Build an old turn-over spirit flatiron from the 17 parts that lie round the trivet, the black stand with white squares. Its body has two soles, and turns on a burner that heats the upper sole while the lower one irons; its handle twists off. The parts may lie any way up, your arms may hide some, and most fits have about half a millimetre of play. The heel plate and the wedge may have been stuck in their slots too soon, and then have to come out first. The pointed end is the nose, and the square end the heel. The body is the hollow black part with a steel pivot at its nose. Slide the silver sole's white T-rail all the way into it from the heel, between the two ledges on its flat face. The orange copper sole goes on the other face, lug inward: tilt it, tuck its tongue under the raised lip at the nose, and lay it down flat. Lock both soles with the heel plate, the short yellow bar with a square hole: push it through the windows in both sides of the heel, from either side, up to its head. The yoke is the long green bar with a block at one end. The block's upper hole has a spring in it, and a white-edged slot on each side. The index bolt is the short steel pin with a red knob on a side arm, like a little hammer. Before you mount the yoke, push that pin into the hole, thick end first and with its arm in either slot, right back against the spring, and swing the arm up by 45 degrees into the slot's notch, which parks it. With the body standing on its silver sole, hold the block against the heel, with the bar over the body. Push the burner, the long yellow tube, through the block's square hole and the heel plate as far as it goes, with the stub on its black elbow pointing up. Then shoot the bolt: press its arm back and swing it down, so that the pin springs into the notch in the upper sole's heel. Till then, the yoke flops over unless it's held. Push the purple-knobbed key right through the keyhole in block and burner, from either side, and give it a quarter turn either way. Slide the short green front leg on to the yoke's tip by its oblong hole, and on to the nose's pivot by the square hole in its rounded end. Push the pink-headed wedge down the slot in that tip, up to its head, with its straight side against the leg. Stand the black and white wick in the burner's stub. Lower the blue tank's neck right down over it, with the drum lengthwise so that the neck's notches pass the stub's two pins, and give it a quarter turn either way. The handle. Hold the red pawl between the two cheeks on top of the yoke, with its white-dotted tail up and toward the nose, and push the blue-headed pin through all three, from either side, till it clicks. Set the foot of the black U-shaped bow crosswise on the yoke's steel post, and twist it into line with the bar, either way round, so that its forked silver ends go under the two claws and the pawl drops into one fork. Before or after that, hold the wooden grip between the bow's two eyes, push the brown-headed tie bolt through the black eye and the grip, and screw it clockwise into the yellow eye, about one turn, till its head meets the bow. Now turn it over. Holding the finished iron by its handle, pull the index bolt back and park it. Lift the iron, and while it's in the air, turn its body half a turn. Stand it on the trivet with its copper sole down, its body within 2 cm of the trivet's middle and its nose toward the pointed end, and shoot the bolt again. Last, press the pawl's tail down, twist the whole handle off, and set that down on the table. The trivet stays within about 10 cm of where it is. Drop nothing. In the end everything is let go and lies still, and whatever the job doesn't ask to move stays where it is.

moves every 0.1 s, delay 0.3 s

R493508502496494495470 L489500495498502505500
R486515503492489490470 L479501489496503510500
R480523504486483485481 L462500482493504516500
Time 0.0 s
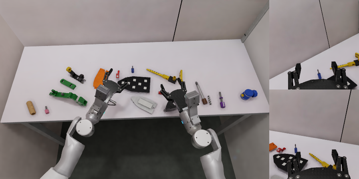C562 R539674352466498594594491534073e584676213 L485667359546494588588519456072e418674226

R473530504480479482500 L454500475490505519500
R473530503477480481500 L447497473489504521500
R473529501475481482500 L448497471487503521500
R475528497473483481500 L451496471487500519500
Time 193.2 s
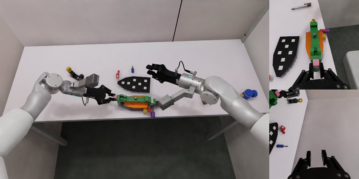C562 R513660360417522551483403515025e610620261 L479692340586551501498505400013e402629267

L500502499
L500502499
L500502499
L500502499
L500502499
L500502499
L500502499
L500502499
L500502499
L500502499
R511507498495503506491 L500502499500501501514
R521514495489507512491 L500502499500501501511
R539527491482512518494 L500502499500500501509
R547532488479515523500 L500502499
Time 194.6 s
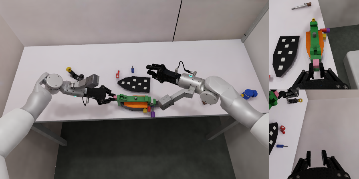C562 R514660360417521551486402516024e611621260 L479692341586550501498505400014e402629268

R554539486478518524500 L491497498
R554539484477519524500 L481491498
R555539483478519523500 L479488501
R555539483480520522500 L484487503
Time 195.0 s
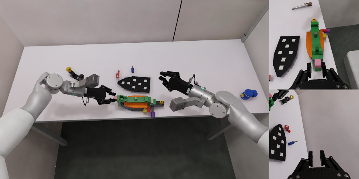C562 R530669357423511563519410539017e616625252 L478692340586551501498506400023e402629267

R555540482481521521500e510509472 L492491502
R554539480482521520500e508508474 L497494503
R555537481484522520500 L500496502
R554536481484523519500 L500496502e501493503
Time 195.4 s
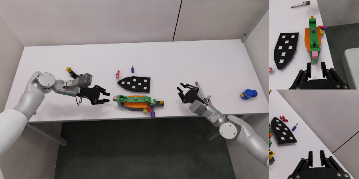C562 R553684351441508580561439551017e621628241 L471690340586552501498505400024e399627266

R553536480485523518500 L500496502e501492504
R551534480487522518500 L499498501
R543530483489520515500 L500497501
R536525487491517512500 L501497501
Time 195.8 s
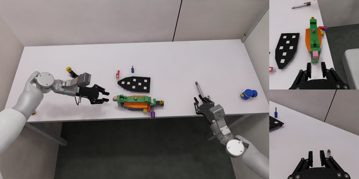C562 R577698344468514594590473535017e623630233 L471689340586551501498505400024e399626266

R525517491494512509500 L500497502
R518512493496508505500 L500497502
R510505497498504502500 L500497502
R504501499 L500497501
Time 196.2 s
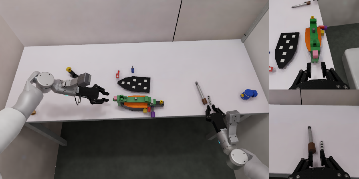C562 R594710338490524597599497511017e624631230 L471689340586552501498505400024e399625266

L500497501
L500497501
L500498501
L500498501
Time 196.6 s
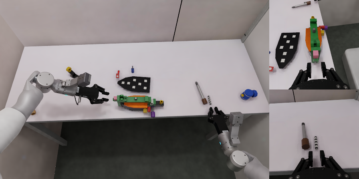C562 R597712337494526596600500506017e624631229 L471689340586551501498505400024e399625266

L500498501
L500498501
L500498501
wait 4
R500502509
R499504518
R498503522
R498503522
R498503518
R498502515
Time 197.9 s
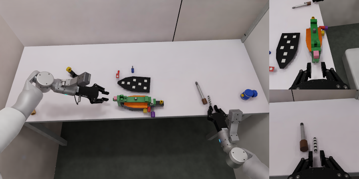C562 R597714341495527596600500505017e623633231 L471689340586551501498505400024e399625267

R499501509501501500484
R499499504501501500484
R499499501500500500494
R499499501500499500494
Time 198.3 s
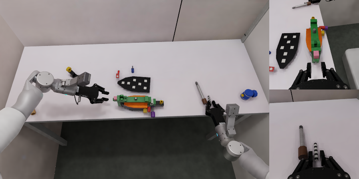C562 R597715347495526596600500505012e620636234 L471689340586551501498505400024e399625267

R499499501500499500494
hold
hold
hold
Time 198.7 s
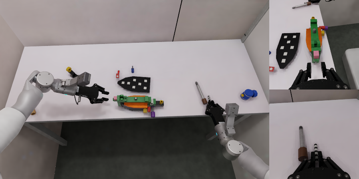C562 R597715347495526596600500505007e620637235 L471689340586551501498505400024e399625267

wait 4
R500491500
R500481500
R499479500
R498483500
R498491500
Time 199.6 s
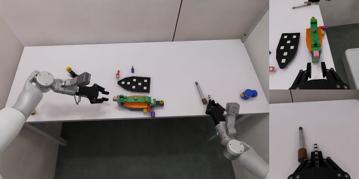C562 R597713347495527596600500505007e621635234 L471689340586551501498505400024e399625267

R498496501
R498499500
R498500500
R498500500
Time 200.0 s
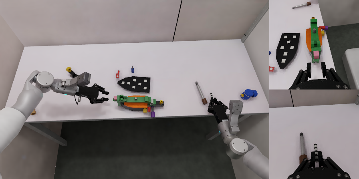C562 R597708347495526596600500505007e623631233 L471689340586551501498505400024e399625266

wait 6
R493494499502493496494 L490499505500497501500
R488488498503486491494 L479498510500493503500
R484484496504479486494 L470498514499490504500
R478481496504473482494 L469499514499491504500
R475482496504471480494 L475499511500493503500
R474483497504470479494 L481500508500494503500
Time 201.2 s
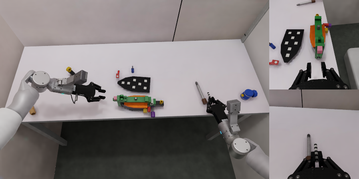C562 R592704347482524595597491521007e624630232 L466688343584553507504505400024e397624265

R473485498504471478494 L490501503499497502500
R473485500505472478494 L498501500
R471486500504472478494
R471486501504472477494
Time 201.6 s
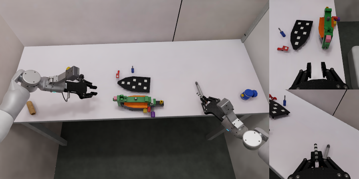C562 R578698345449530581572463559007e625624232 L457687348581557514514505401024e394622263

R471485501505472477494
R471485502506473476494
R472487502506474475494e491499520
R471487501506474475494e489499523
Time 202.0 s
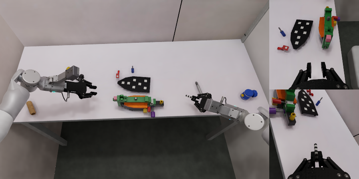C562 R565694343432548555524443578007e624621237 L457687348581557514514505401024e394622263

R471488501507475475494
R472489500507475474494
R473491499507475474494
R474492499508476473494 Le500494502
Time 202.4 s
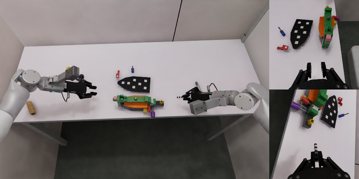C562 R554691342438571533469439573007e620620247 L457688347581557514514505401024e394622263

R476495498508476473494 Le500494502
R475496497509476473494
R478499497509478474494
R478501496508479476494
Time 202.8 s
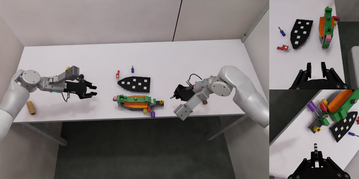C562 R544688341461589523424455547007e613617259 L457688347581557514514504401024e394621264

R482504497507482480494
R484506497506485483494
R490510497504490488494
R492512498502493492494e486491510
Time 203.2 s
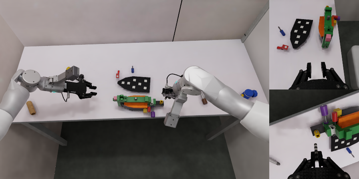C562 R535689340488596526403484516007e603613269 L457688347581557514514504401024e394621264

R498508499501497496494e492490506
R501502501
R502500500
hold
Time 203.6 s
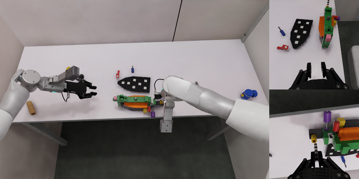C562 R530692339499595530400498501007e596611274 L457688347581557514514504401024e394621264

hold
R502500500
R502500500
hold
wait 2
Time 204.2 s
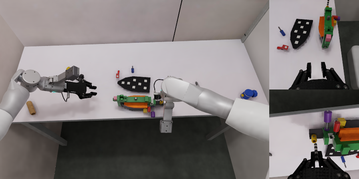C562 R530692340499595531400499501007e596610275 L457688347581557514514505401024e394621264

hold
R500503499503500500494
R501505497506500500494
R500505495503500500494
R499503497
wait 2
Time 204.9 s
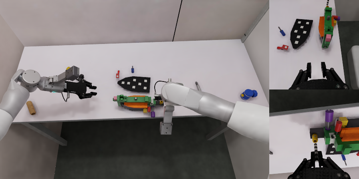C562 R531693339500593536400499502007e597611274 L457688347581557514514505401024e394621264

hold
hold
hold
hold
hold
R500500500
R501501500
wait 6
R500502500
R500504500
R501506500
R500506500500499500494
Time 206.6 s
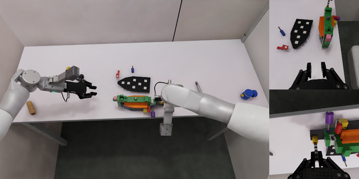C562 R531694339500593536400499502007e597611274 L457688347581557514514505401024e394621264

R500503500e499494501
Re499493501
hold
hold
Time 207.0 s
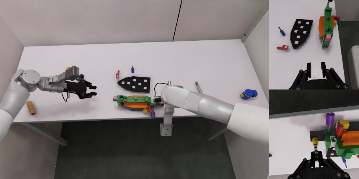C562 R531696339499593536400499501007e597612274 L457688347581557514514505401024e394621264

hold
R500504500
R500509500
R500512500
R500511500500501500494
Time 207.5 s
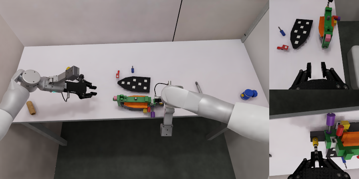C562 R531696339499593536400499501007e597610274 L457688347581557514514505401024e394621264

R500507500
R500503499
hold
hold
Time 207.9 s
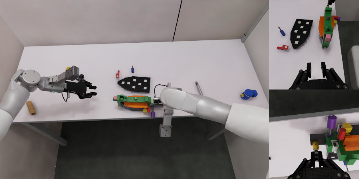C562 R531699339500593536400499501007e596612274 L457688347581557514514505401024e394621264

R500501500500500500514
R500501500500500500512
R500501499500500500509
hold
hold
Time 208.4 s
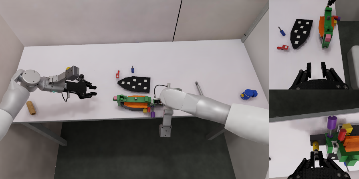C562 R531700339500593536400499502013e596612274 L457688347581557514514505401024e394621264

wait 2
R500489496
R501477492
R509471498500505504538
R519473503499510506538
R538481512499517505525
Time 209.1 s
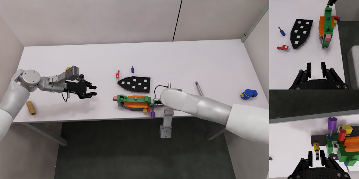C562 R532698337500593536400500502018e597611273 L457688347581557514514505401024e394621264

R549487517498521504507e516489486
R559496519497524502500e513490489
R562500520498524500500
R563506517498523499500
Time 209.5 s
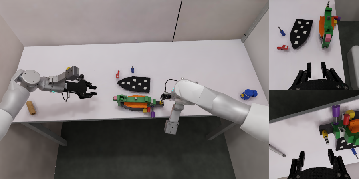C562 R542689339500594533402493520055e604608269 L457688347581557514514505401024e394621264

R563509516498523498500
R563512513497523498500
R563512513498523498500
R564513511500523497500
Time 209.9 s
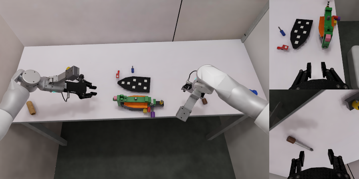C562 R567690346510595528414494551056e608606265 L457688347581557514514505401024e394621264

R563513510500523496500e496502504
R562513507500522495500e493502507
R563511508502522494500
R561511505502522493500
